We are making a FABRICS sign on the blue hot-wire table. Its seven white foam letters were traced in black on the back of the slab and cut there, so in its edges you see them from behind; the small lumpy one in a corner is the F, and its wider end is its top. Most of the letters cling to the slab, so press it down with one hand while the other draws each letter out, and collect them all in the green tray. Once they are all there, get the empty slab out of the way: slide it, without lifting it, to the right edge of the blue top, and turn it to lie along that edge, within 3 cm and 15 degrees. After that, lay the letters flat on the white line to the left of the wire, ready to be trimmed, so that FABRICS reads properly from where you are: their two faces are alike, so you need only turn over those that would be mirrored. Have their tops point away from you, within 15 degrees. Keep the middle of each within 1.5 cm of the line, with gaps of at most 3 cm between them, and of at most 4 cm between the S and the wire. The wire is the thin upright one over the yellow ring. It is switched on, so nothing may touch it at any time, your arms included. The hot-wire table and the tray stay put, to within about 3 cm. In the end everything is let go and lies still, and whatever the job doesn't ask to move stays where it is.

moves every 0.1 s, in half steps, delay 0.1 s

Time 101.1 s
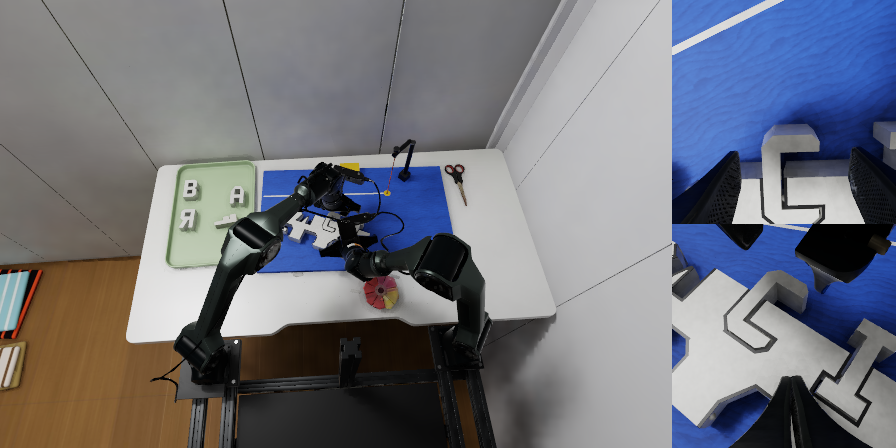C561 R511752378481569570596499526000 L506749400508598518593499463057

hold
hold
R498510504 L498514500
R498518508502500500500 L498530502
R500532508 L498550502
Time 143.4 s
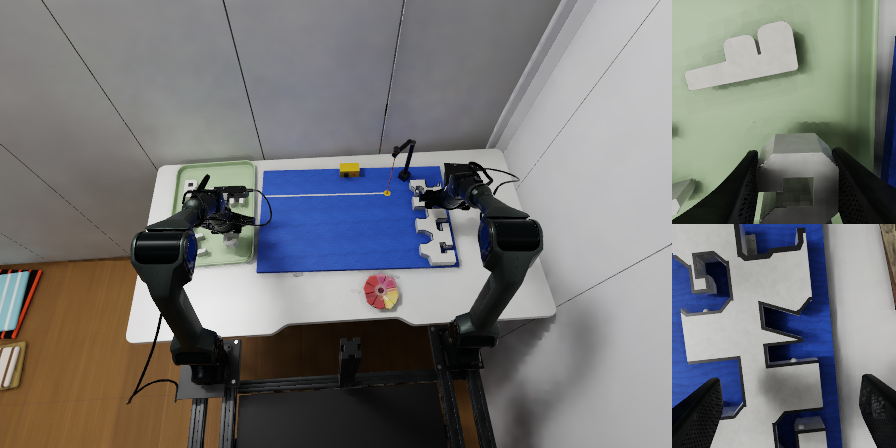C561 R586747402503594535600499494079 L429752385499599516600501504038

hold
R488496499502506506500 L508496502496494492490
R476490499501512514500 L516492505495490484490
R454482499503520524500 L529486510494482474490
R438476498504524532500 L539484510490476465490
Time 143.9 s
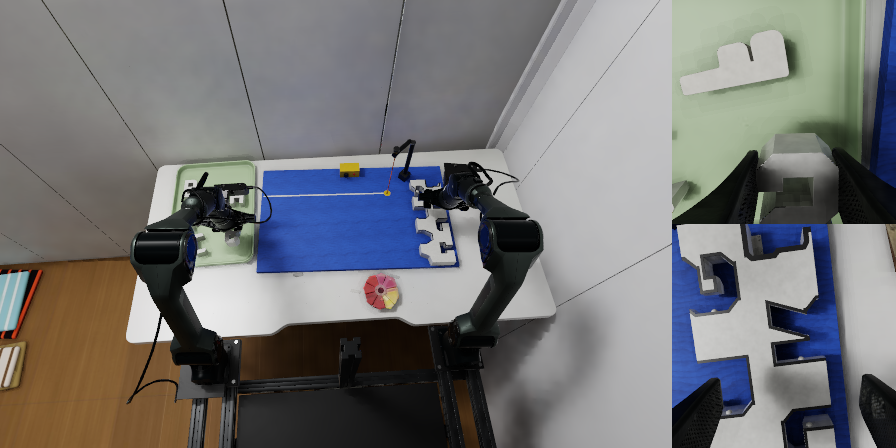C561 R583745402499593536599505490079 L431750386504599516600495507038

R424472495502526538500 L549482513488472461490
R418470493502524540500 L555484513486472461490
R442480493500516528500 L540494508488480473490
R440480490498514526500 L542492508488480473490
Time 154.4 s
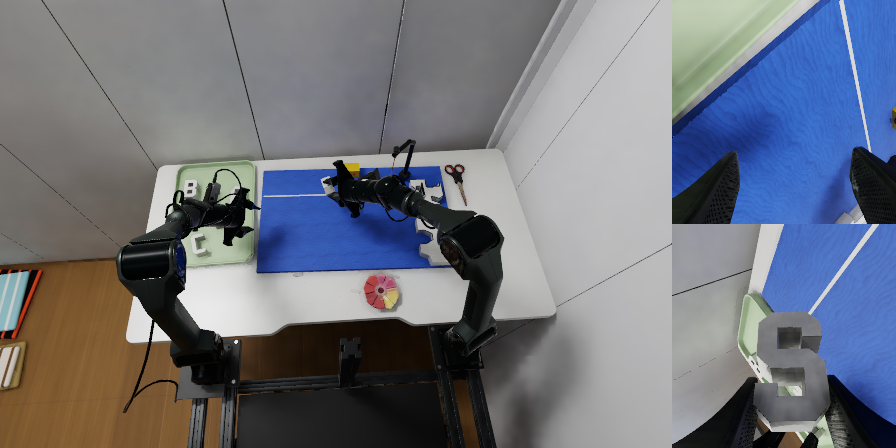C561 R503726404440561552534578447038 L445742388541582540537445575059

R535520510522498471490 L419518477510502541500
R530514508519498477490 L431512482510502535500
R533516510520498473490 L427510482510504537500
R535520512522498469490 L421510479509506543500
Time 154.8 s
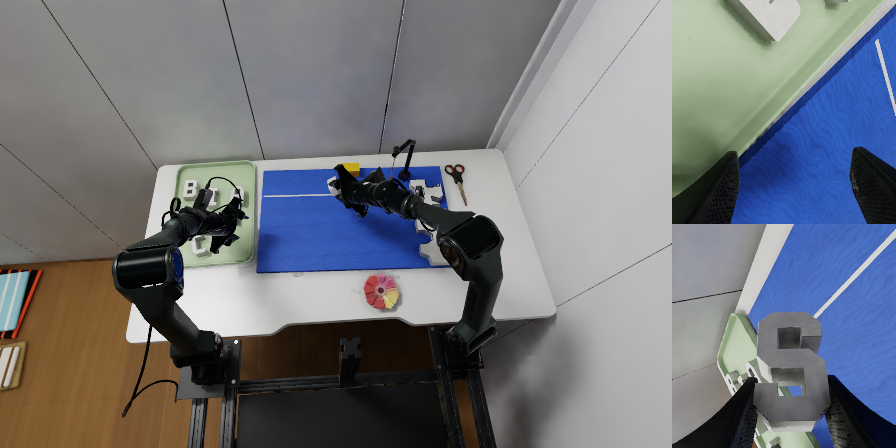C561 R507729406448564557545577455038 L436745384528587542546450573059

R541522514526496465490 L411512475511506547500
R545526515528496464490 L407512472511508549500
R545530515526494463490 L411508475511510547500
R545532515526494463490 L415504477511512549500
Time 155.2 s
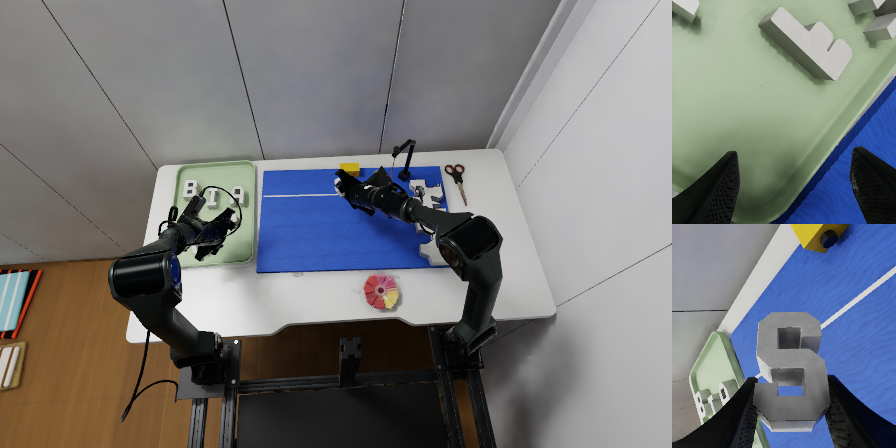C561 R513733408458564564560573467038 L424748378509590543560460569059

R545534517524492461490 L421500479513514547500
R545534517524492459490 L427498482513516545500
R545534517525492457490 L433496486513516543500
R545532517523494457490 L439494488511520543500
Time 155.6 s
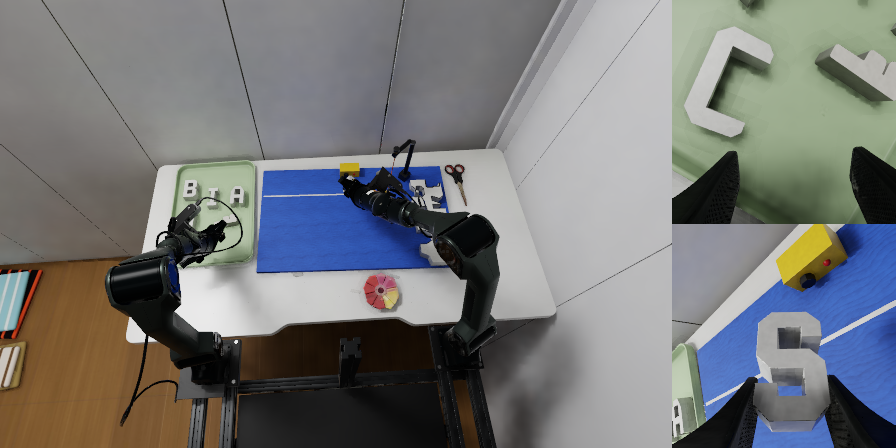C561 R519738410468563571576562480038 L414751373493588547573473562059

R545534515521494457490 L447492489512522541500
R547534515519494455490 L452492491512522539500
R547532515519494455490 L460492496512524535500
R547532515519494455490 L466490500514526533500
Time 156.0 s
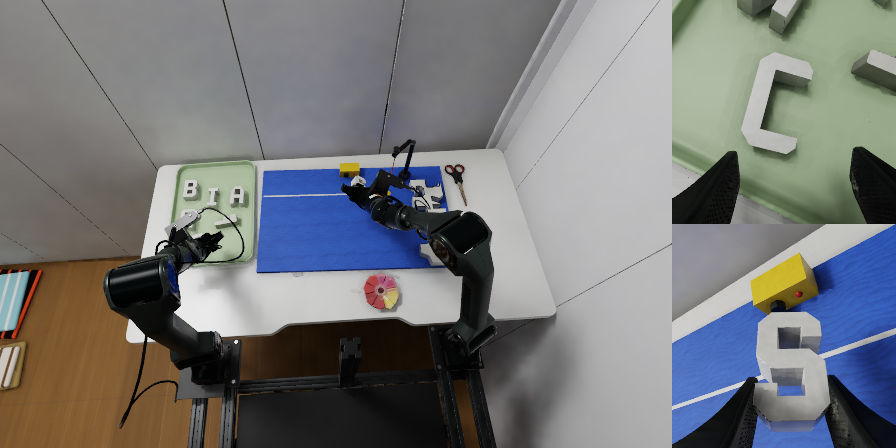C561 R525743413479562576589544489038 L407752370483584551585486551059

R536522508512498469490 L476490505513518523500
R532520508512496469490 L483490509511518519500
R528518508510496469490 L489492511511518517500
R530518506510496469490 L491494512511518517500
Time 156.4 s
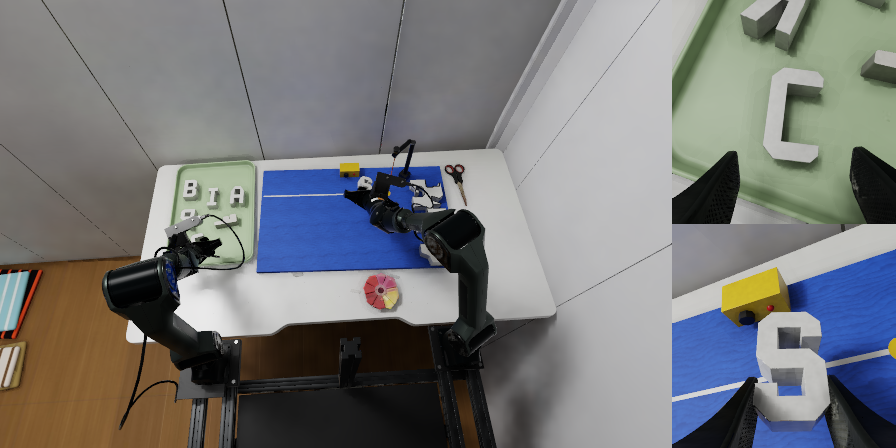C561 R530747414487559579596528495038 L405751370480580557591494541059

R528516506510496471490 L493496512509516515500
R526514504510496473490 L493496514507512512500
R524512503510496473490 L495498514507512510500
R520512503509496477490 L495498512507512510500
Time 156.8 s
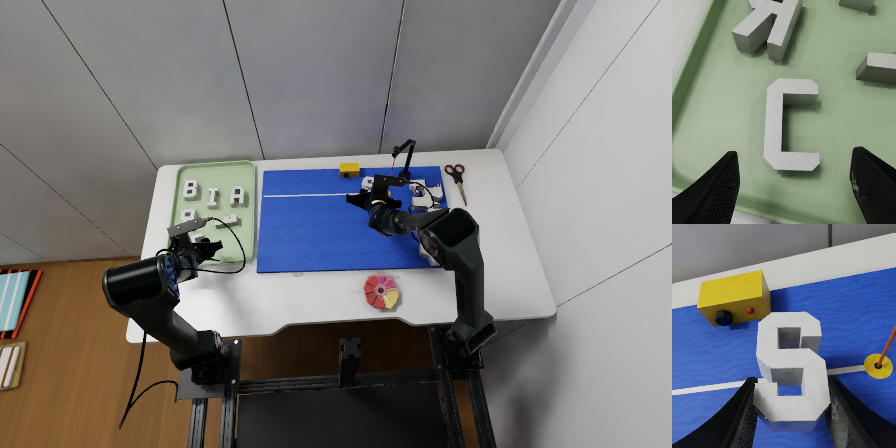C561 R533749415493557582599514499038 L405751371480577560594498534059

R518510503510496475490 L495496510506508506500
R518510503510494473490 L496496506504504504500
R514506501507494478490 L494496506
R512502501505498488490 L494496506
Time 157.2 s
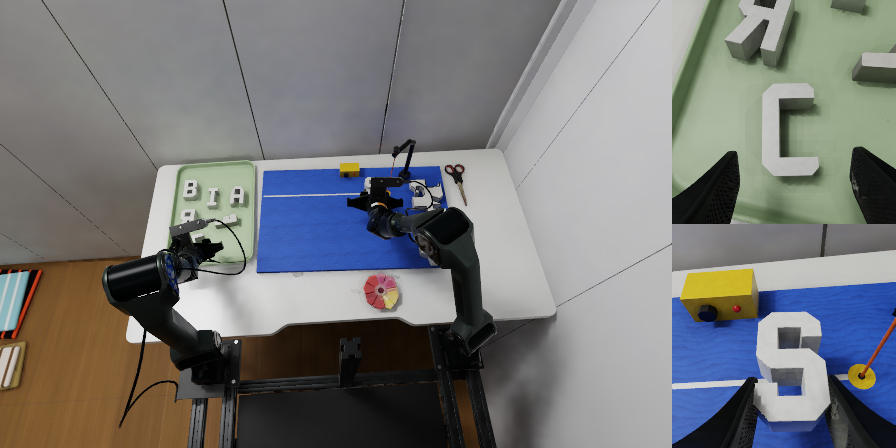C561 R535751416497555584600502502038 L405751371481576562595499531059

R508500498502500494490 L494496506
R506500498 L496496506
R506500498 L498496504
R506500498 L498496502
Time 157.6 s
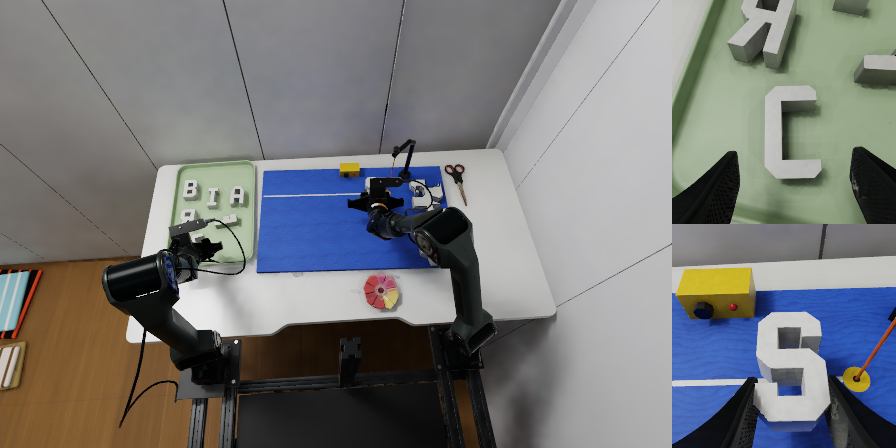C561 R535751416498554584600500503038 L404751372480576562595500531059

R506500498
R504502498
hold
hold
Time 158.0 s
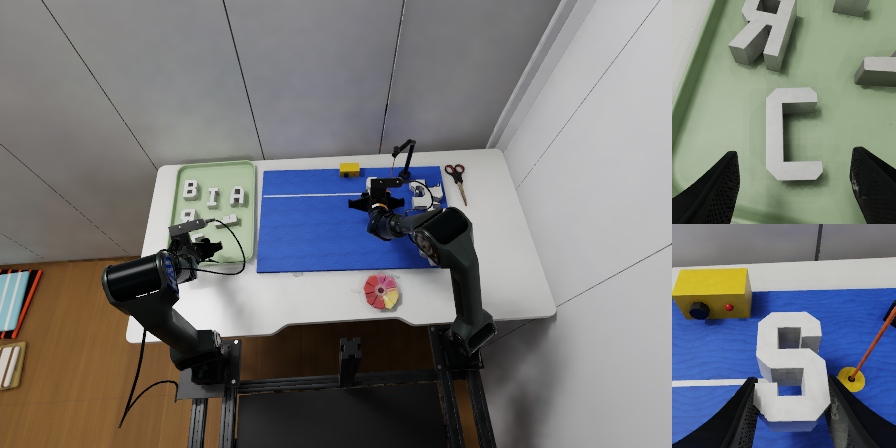C561 R536751416499554584600499502038 L404751372480576562595500530059

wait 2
R500504508 L500514502
R503510518498498502490 L500528504
R503522520 L500548504
R501532522 L500560502
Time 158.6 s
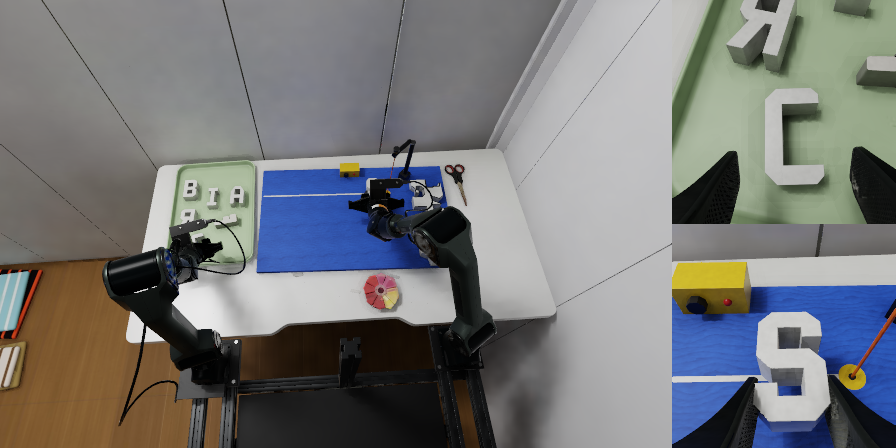C561 R536753417498554584600498503038 L404754373480575563595500530059

R499536516 L500552500
R497534512 L500540498
R499518510 L502522498
R501506512 L502514496
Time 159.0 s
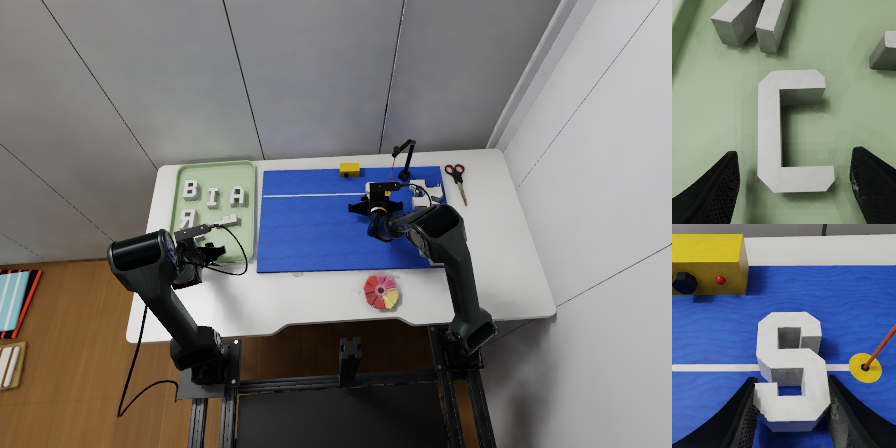C561 R536759417497556583600499504038 L404761373480575563595500530059

R501500510 L502508494500500500493
R501500510 L500506494498500500493
R502500508 L500506494498500500495
R502498508 L502506494
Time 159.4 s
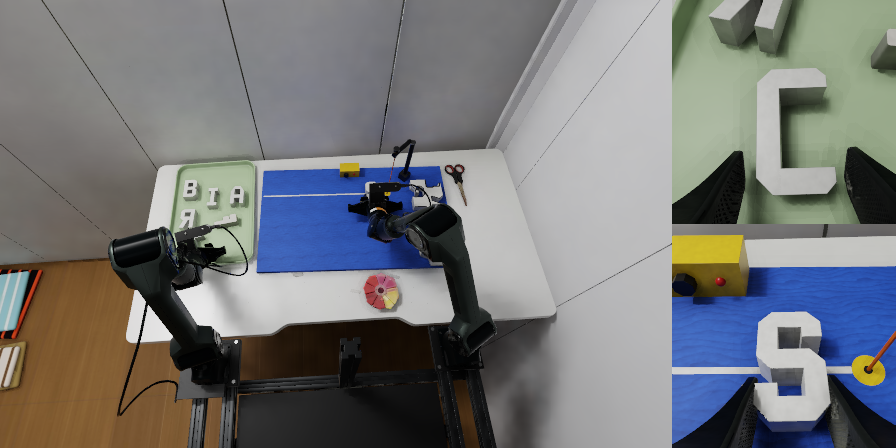C561 R536760418497555584600499504038 L404761373480574564596500530053

R502500506 L502506494
R502498506 L502504496
R502500506 L500502498500500500483
R502500504 L500500498500500500483
